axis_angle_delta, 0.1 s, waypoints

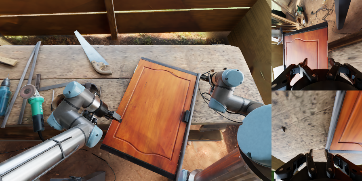R 615 -470 66, 47 -18 -86, 37 93 0, 51. L 367 115 57, -19 -46 -86, 32 80 -50, 88. Camera 178 -1 814, 44 0 -90, -1 -100 0

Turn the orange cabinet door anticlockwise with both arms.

right position: 0.0 0.5 -2.3; rotation: -0.19 0.89 -0.42 0.4; gripper: 0.0
left position: 0.2 0.0 -1.1; rotation: 0.21 -0.95 0.23 0.2
